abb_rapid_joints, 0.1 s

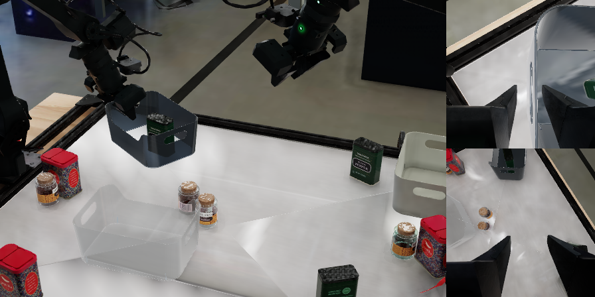R joints -15 99 106 -73 6 11, 118 -82 263, 20 39 -90, 89 -46 -1, 44. L joints 68 85 43 -27 7 9, 277 327 45, 28 -26 -92, -53 -84 7, 29. Camera -969 -361 762, 81 30 -50, 34 -94 0
T_ROB_R: MoveAbsJ [-14.8,99.0,106.4,-72.6,5.6,11.3], vmax, fine, tool0;
T_ROB_R: g_MoveTo 43.9;
T_ROB_L: MoveAbsJ [68.4,85.4,43.3,-26.8,6.7,8.7], vmax, fine, tool0;
T_ROB_L: g_MoveTo 29.4;

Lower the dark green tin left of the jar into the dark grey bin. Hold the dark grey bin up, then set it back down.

T_ROB_R: g_MoveTo 44.6;
T_ROB_L: MoveAbsJ [69.0,80.3,45.3,-33.9,6.8,9.3], vmax, fine, tool0;
T_ROB_L: g_MoveTo 39.8;
